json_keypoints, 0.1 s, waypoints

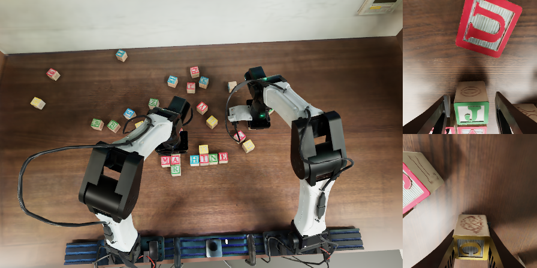R 396 -163 25, -1 -1 -100, 100 3 -1, 29. L 308 115 26, -1 0 -100, 3 -100 0, 49. Camera 22 31 908, 36 -1 -93, -4 -100 -1
{"right": {"points": [397.4, -161.6, 145.1, 371.0, -163.2, 25.5, 420.3, -161.9, 24.8]}, "left": {"points": [309.8, 114.7, 146.0, 309.1, 80.9, 25.9, 307.3, 149.5, 26.2]}}

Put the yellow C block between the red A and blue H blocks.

{"right": {"points": [408.1, -157.6, 200.0, 389.9, -158.7, 80.2, 423.7, -157.8, 79.8]}, "left": {"points": [321.3, 111.2, 196.5, 320.6, 76.2, 76.5, 319.2, 145.9, 76.5]}}
